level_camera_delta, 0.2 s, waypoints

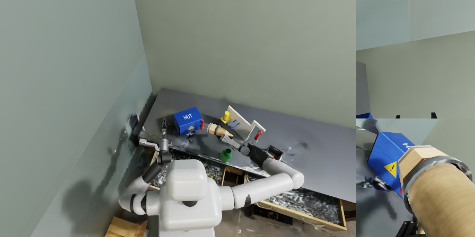R 264 1191 685, -60 28 75, 55 -54 64, 21. L -115 1040 680, -2 -8 100, 16 -98 -8, 57. Camera 1340, -2 83 56, 100 2 0

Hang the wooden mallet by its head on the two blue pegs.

R514511507489515522479 L500500500500500500501
